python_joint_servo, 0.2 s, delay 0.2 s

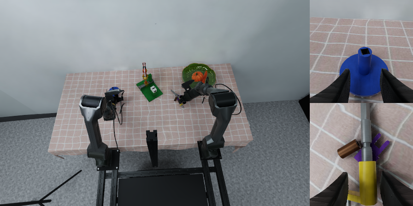R joints 2 105 -49 41 32 -60, 330 -202 24, 18 35 -92, 50 -84 -22, 37. L joints -10 118 -29 -14 -62 -3, 412 263 49, 91 5 -41, 6 -100 0, 33. Camera -187 8 1011, 46 -2 -89, -8 -100 -2
right.servo_j([0.032, 1.830, -0.861, 0.709, 0.558, -1.043])
right.gripper.move(0.037)
left.servo_j([-0.182, 2.065, -0.503, -0.248, -1.077, -0.046])
left.gripper.move(0.033)

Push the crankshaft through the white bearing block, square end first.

right.servo_j([0.038, 1.839, -0.859, 0.725, 0.536, -1.063])
right.gripper.move(0.036)
left.gripper.move(0.034)
